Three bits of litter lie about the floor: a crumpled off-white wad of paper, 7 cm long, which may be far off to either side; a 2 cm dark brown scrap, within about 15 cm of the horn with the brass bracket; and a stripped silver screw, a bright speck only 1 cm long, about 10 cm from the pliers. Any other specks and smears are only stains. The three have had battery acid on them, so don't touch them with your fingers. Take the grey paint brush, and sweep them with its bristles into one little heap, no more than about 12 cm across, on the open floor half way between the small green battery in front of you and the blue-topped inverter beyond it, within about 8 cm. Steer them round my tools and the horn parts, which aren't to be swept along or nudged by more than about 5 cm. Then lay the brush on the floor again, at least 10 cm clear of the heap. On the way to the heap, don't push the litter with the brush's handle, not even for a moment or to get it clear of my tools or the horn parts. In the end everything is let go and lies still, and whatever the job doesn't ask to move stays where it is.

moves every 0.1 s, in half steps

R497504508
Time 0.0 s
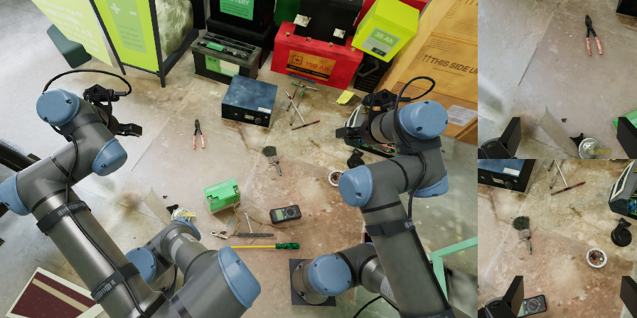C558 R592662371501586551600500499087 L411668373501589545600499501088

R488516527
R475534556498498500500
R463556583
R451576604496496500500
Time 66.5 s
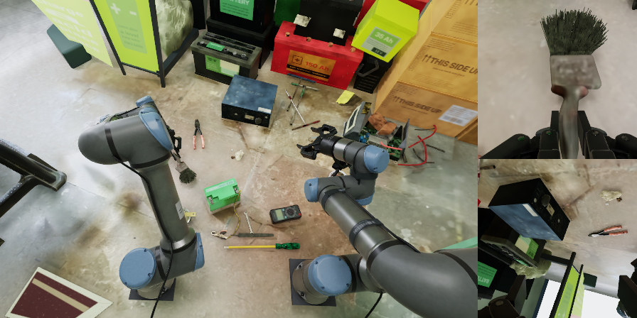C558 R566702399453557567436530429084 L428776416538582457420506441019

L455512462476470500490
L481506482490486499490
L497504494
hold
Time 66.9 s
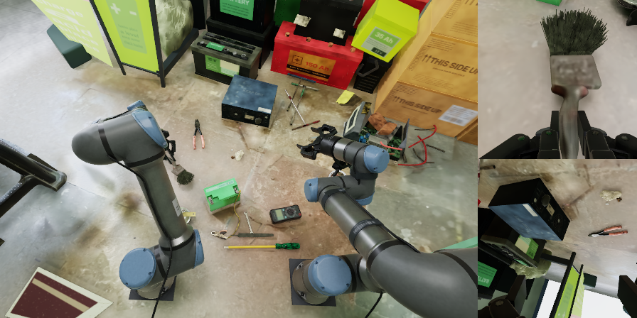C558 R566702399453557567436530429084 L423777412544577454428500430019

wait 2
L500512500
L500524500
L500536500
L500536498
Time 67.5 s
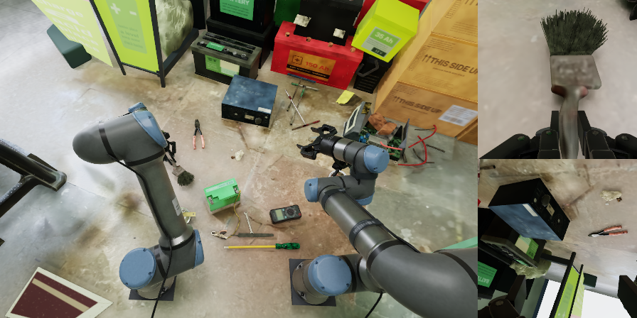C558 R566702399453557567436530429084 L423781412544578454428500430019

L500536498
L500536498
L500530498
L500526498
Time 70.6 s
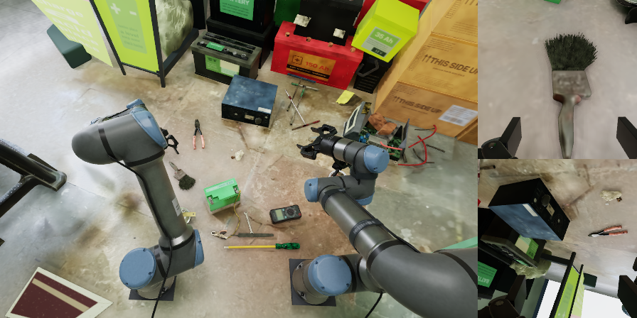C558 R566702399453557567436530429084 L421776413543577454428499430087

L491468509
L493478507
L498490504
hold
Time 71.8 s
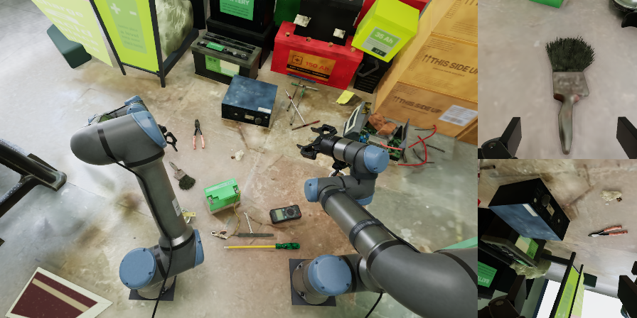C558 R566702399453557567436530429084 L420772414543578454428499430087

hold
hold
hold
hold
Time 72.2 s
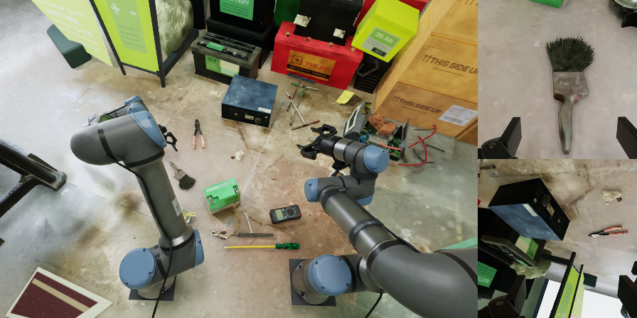C558 R566702399453557567436530429084 L420772414543578454428499430087

done
